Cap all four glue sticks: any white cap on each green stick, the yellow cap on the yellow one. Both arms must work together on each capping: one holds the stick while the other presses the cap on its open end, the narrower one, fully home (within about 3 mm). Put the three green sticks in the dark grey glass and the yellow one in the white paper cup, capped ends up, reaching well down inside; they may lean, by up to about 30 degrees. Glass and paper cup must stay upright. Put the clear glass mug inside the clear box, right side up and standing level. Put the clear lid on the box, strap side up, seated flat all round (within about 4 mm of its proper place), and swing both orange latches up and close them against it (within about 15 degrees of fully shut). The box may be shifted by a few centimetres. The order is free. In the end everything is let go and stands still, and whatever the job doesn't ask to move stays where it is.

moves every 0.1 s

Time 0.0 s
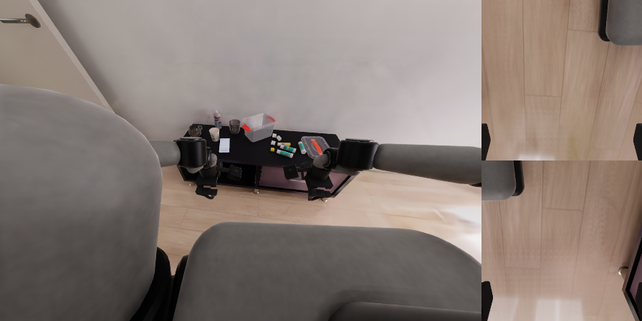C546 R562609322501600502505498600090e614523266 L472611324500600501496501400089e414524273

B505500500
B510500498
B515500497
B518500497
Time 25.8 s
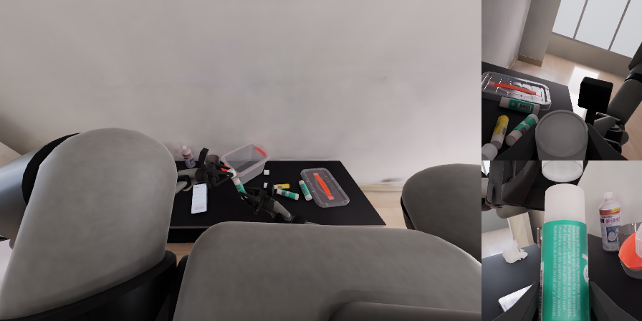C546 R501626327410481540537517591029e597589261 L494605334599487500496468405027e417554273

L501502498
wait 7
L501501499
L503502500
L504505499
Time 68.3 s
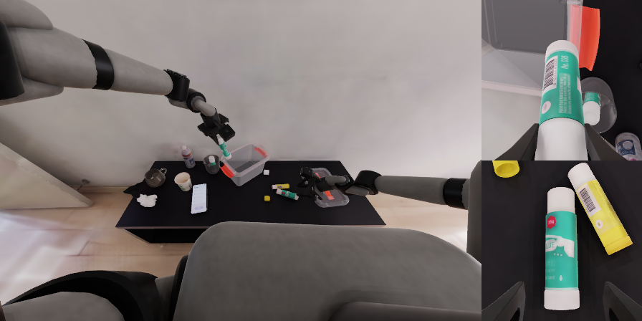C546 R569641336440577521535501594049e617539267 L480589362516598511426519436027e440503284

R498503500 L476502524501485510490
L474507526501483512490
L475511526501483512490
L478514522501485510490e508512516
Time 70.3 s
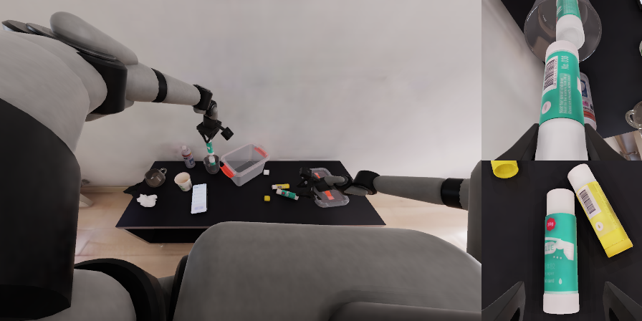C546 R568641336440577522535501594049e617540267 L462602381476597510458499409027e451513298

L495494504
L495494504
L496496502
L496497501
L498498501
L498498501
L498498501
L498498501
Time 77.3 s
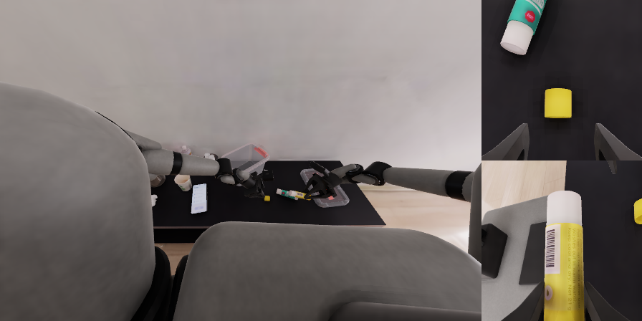C546 R565625319418549470494544589023e617539268 L529640332565576497495500400040e439547296

L503505500
L503505500
L503503500
L502501501
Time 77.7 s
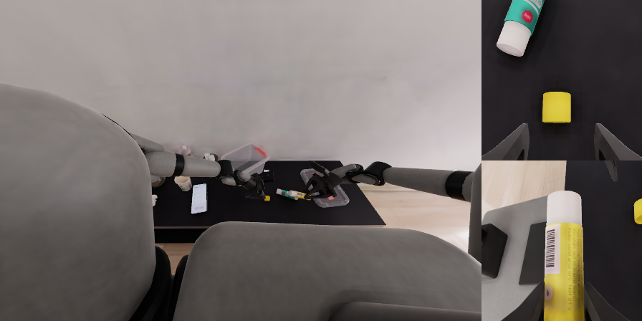C546 R565625319418549470494544589023e617539268 L529642332566575496494500400040e440549297

hold
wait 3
L506514502
L512528504500501499500
L513525499
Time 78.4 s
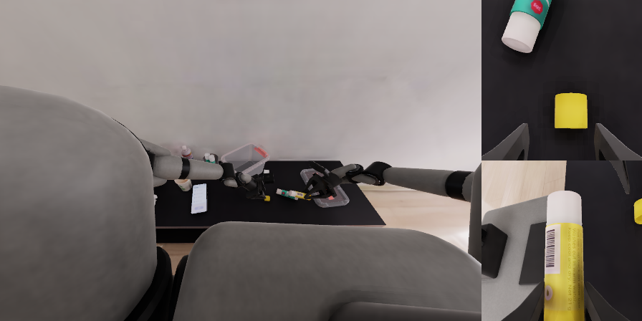C546 R565625319418549470494544589023e617539268 L531649334566575498495501400040e443554298

L512518495
L509514497
L507511499
L505509496
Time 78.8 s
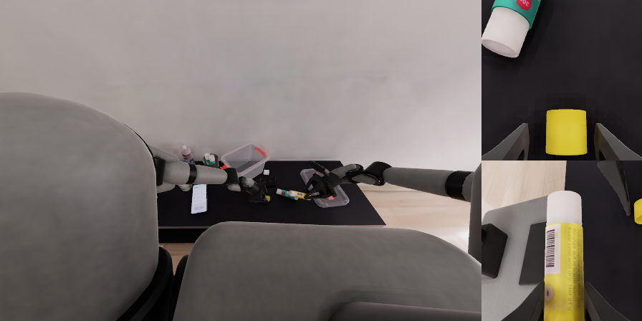C546 R565625319418549470494544589023e617539268 L534654333566575497494501400040e446559298

L503504498499501500460
L502500499499501500460
L500499499499501500475
L500500499499501500478
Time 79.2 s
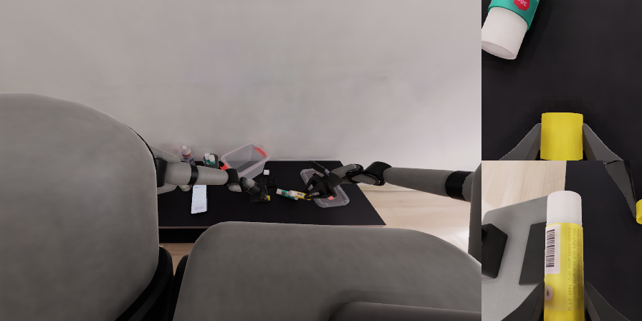C546 R565625319418549470494544589023e617539268 L535654333566575497494501400023e447560298

L500500499499501500478
L500499498499501500478
L494486498
L488472499
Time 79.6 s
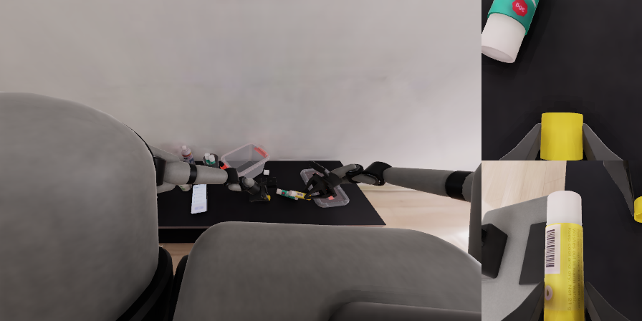C546 R565625319418549470494544589023e617539268 L535651333567574496493500400023e445558298

L482464503
L483479503
L483483494500499503490
L483478484499500504490
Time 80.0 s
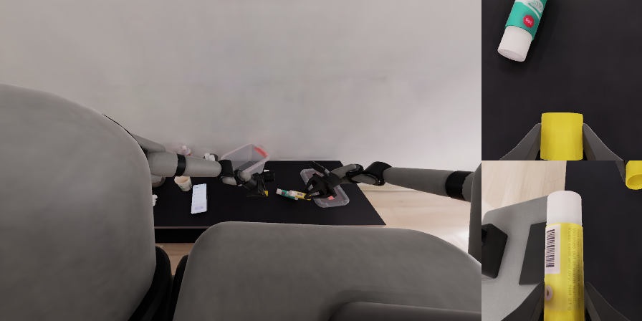C546 R565625319418549470494544589023e617539268 L530642333566575496493500400023e440550297

L481471484500500504490
L484480497502498503490
R487499502498500500490 L485484492502499504490
R474497505496500501490 L484485478500500506490
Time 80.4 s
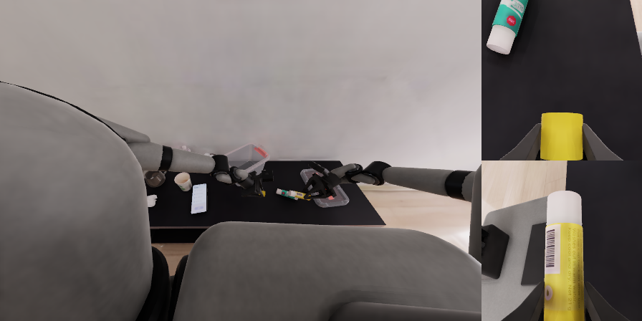C546 R563625319418548469494547588023e616539269 L525633325562578494491500400023e435539293

R463496507496500503490 L483480474500500506490e484477484
R472497506498500503490 L487485489502499504490e488485488
R475498505497501502490 L483485492502499505490
R470498506496502501490 L476480491502500508490
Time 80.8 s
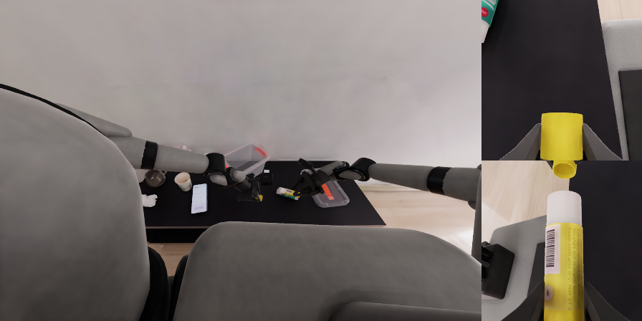C546 R553623322416544468493551586023e614542272 L519626317557582494489500401023e430532289

R462497507496501502490 L474474487502501509490
R474497504498500502490 L483484494501500506490
R476498505498500502490 L481488507500500505490
R472499507496501501490 L475487515500501507490
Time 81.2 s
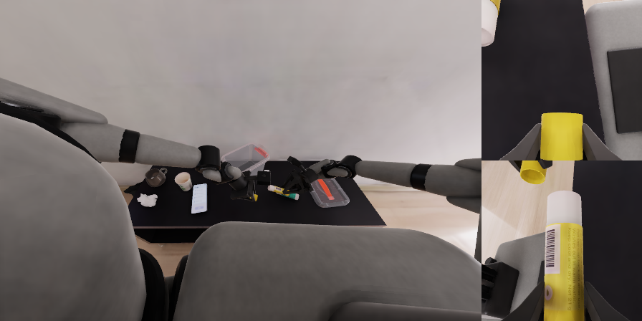C546 R542622323415540466492555583023e612544276 L513619315550586493486499401023e428523284

R462497508496501502490 L468483523502500509490
R475497506 L479488518502499506490
R478497507498501501490 L482493517501500504490
R477497508497501501490 L482495518500501504490
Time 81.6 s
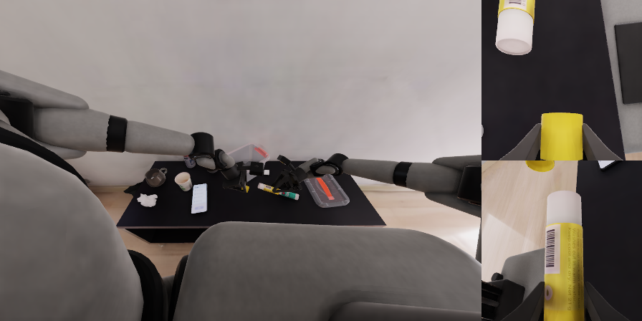C546 R532622324414536464491559580023e609547280 L505615323543590493486500401023e428518282

R473496508498501502490 L481492523501500505490
R478496508499501502490 L486491519501500504490
R484498507 L489495513500500503490
R489499506499501500490 L493497508
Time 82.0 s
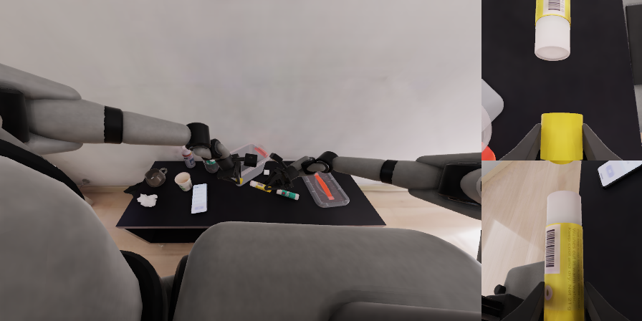C546 R525620326413533463490561579023e606549283 L499613330539592494486500401023e429516282

R494500505 L501499505501501501490
R497500505 L506501504
R498499504 L507501504500500501490
R498499504 L505501504
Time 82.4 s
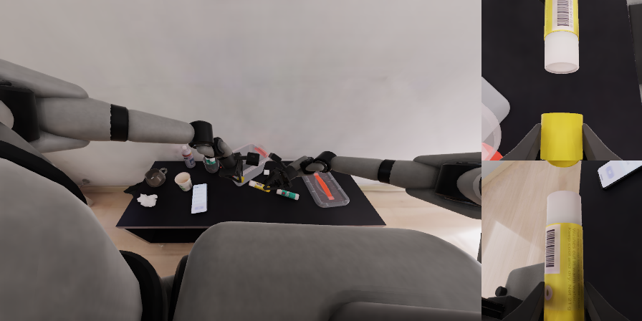C546 R524620326413533463490562578023e606550283 L501612331538592494484500401023e430516283

R498499504 L504502503500500501490
R498499503 L504503502
R498500503 L504503502
R498500501 L504503502500499501490
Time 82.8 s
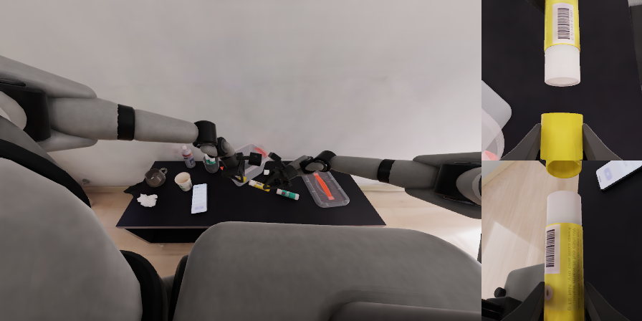C546 R524620327413533463490561578023e606550283 L503613331537593494483500401023e431517285

R499500501 L502502502
L501500502
L499500502
L499500502
L499501502
L499500502
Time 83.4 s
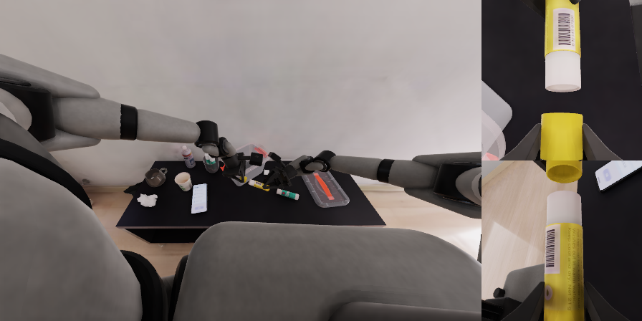C546 R524620327413533464490561579023e606550283 L504613332537593494484500401023e431517286

hold
hold
hold
L501502499
L502503498
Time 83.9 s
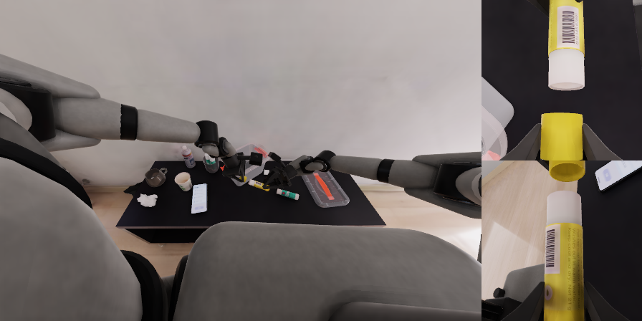C546 R524620327413533464490561579023e606550283 L504613332537593495484501401023e431517286

L506504497
L509504497
L508503497
L507502498
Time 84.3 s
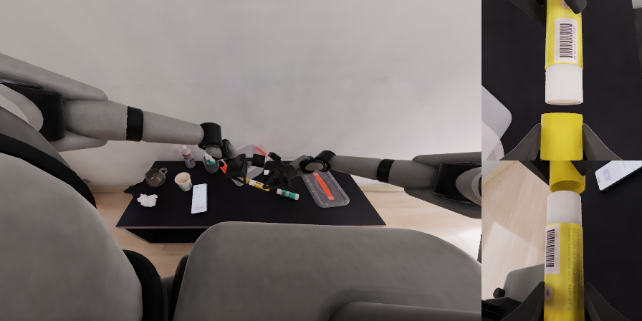C546 R524620327413533464490561579023e606550283 L506615331537593495485500401023e432518287

L506502498
L507502498
L507502498
L507502498
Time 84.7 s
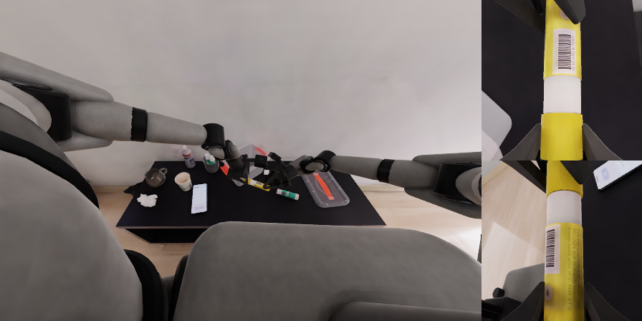C546 R524620328413534464491561579023e606550283 L508615331537593495485500401023e433519288

L506502498
L504501499
L502501499
hold
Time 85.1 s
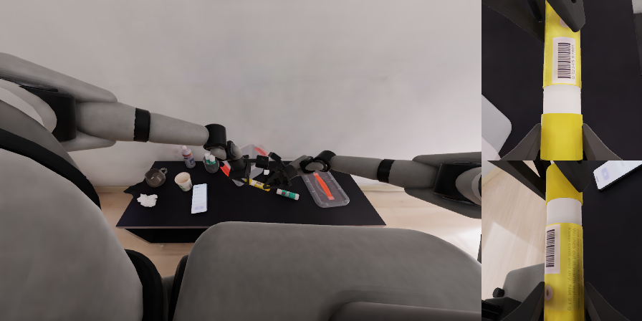C546 R524620328413534464491561579023e606550283 L509616331537593495484500401023e434520289

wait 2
L504501498
L507503498
L509503498
L510504497
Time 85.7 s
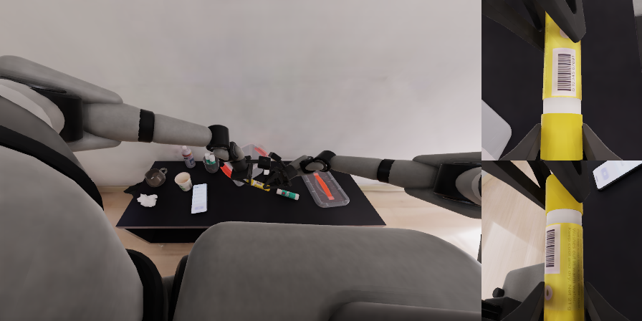C546 R524621328413534464491561579023e606550283 L511617331537593495485501401023e435521290

L506502498500500500514
L504501498500500500514
R498499500 L503501498500501500512
hold
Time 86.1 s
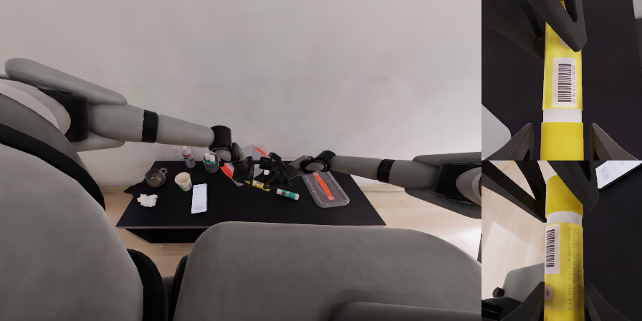C546 R524621328413534464491561579023e606550283 L512617331537593495485501401035e435521291

hold
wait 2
L499499499499500492500
L499498500498500484500
L493500501496499481500
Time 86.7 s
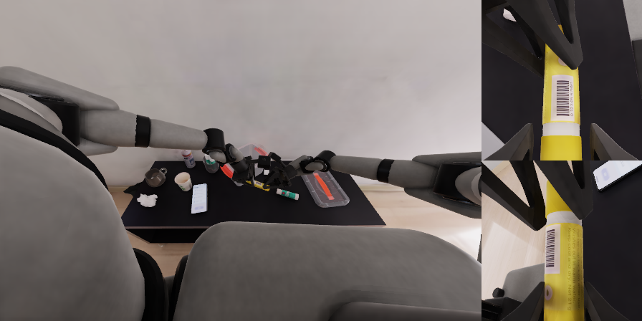C546 R524620328413533464491561579023e606550283 L514616330551586493484501401035e432524289

L491502500496499482500
L493502499496500482500
L494502498496500481500
L494501499496500481500
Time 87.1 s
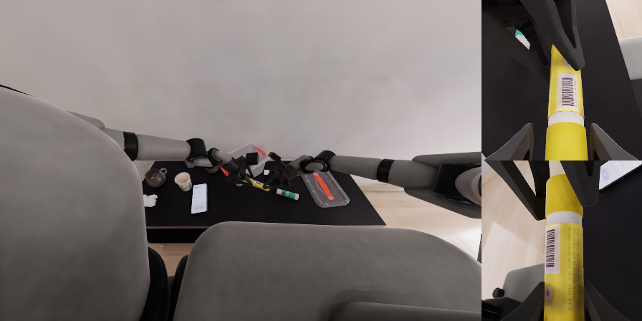C546 R524620328413533464491561579023e606550283 L513615331572568489484502401035e426530285

L494502497496500482500
L495502498497499490466
L496502497498499497466
L498500499499500500478
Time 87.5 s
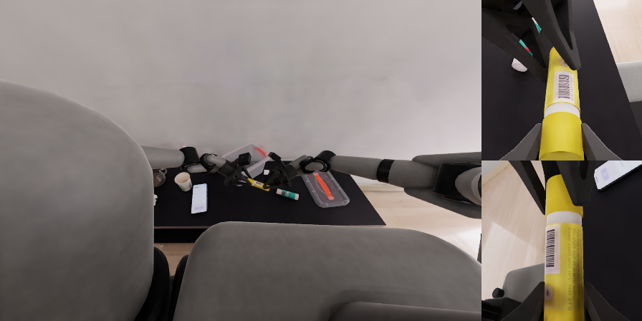C546 R524621328413534464491561579023e606550283 L512616331580559488485500401023e424534284

L497500500499500500479
L497499500500500500479
L501500499
L503502499
L505502499
L506503499
L507504500
L508504499
L507503499
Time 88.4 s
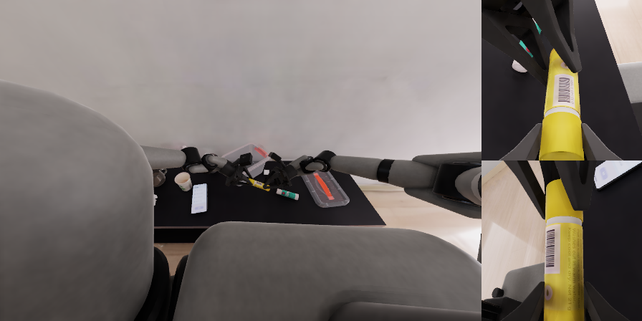C546 R524621328413534464492561579023e606550283 L513617331580559488485500401023e425535284

L506502499
L505501499
L505501500
L505501499
L505501499
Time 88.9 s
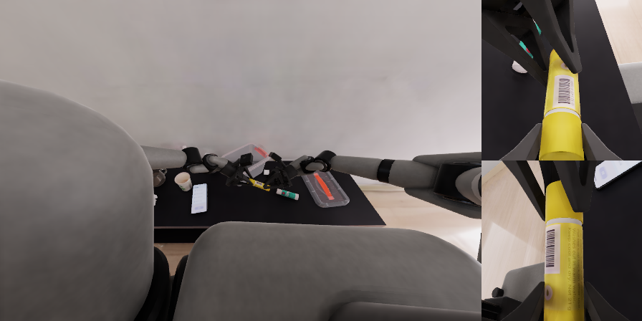C546 R524621328413534464492561579023e606550283 L514617331580559488485500401023e425535284

R499499499 L504501500
hold
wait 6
R499500499500500501522 L499499501
R499500499500500501522 L498499501
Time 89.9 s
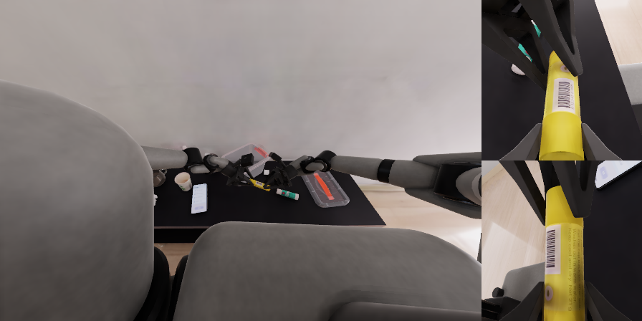C546 R524620327413533464491561578033e606550283 L515617330580559488485500401023e425535285

R499499500500500500520 L496499501
R504504503 L495499500
R505504503 L493498500
R504504502 L493498501
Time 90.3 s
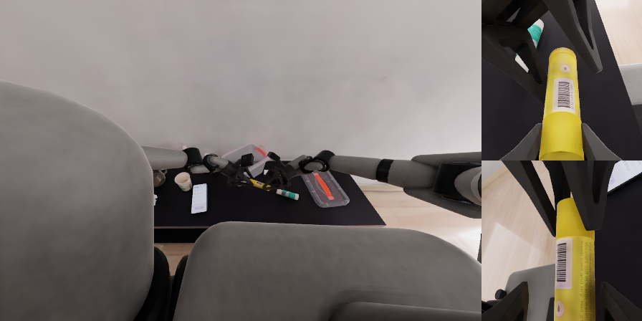C546 R523619327413532463489561578044e606550283 L514617331580559489486501401023e425535284

R515501509502501499500 L479493501500501502490
R525497517504501499500 L466490500500501503490
R531494521505501498500 L457487502501500505490
R522496514504501498500 L469490502501500504490
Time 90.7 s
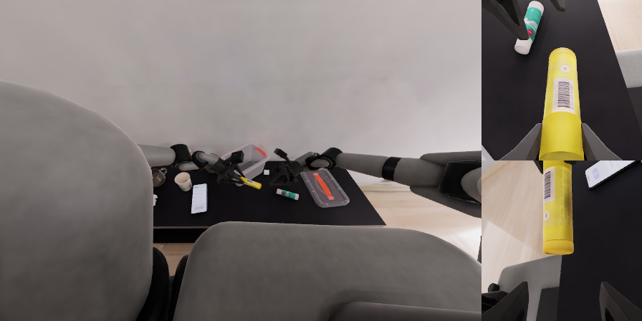C546 R531619333413535466492558581044e607549283 L503614332578562489486501401023e422530280

R512501515508501498500 L473487503501501507490
R509507520512501497500 L470483505501502511490
R510510525513502497500 L465480510503502514490
R508511526513502497500 L462485511503501515490
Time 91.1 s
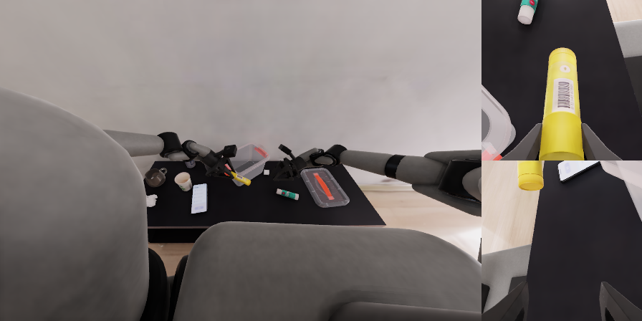C546 R536621341414543474496546589044e607548283 L493609334568573490484501401023e421522276

R506513525514502497500 L461490509502501516490
R505510522512501497500 L466492508502501514490
R505509522512501497500 L465494508502501514490
R506511526514502497500 L461496508502501515490
